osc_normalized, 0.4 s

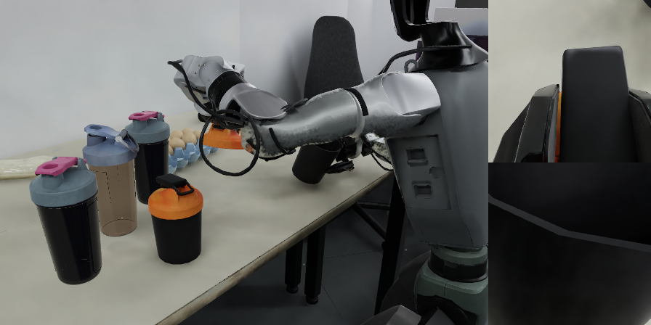R 254 -64 66, 29 96 -7, 83 -21 51, 82. L 325 140 174, 23 -71 -66, -97 -22 -11, 29. Camera -230 706 411, 63 -68 -37, -73 -68 0

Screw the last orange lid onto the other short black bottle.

[0.000, 0.000, 0.000, 0.000, 0.000, 0.000, -1.00, 0.138, 0.289, -0.111, -0.056, 0.122, 0.339, 1.00]
